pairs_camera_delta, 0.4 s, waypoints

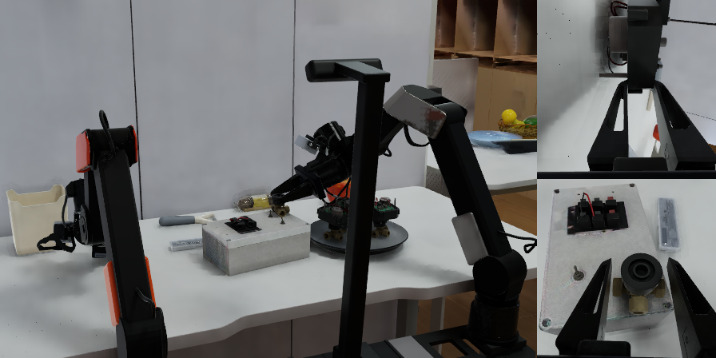R 23 36 1433, -88 41 -23, -36 -27 89, 44. L -326 119 1437, 5 12 99, 2 -99 12, 20. Camera 528, 0 -96 -26

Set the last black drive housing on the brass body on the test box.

R: position x=+29 y=-20 z=+4 rotation rx=+0.1 ry=+2.4 rz=-0.5 grip=+1 | L: position x=+0 y=+0 z=+0 grip=-14
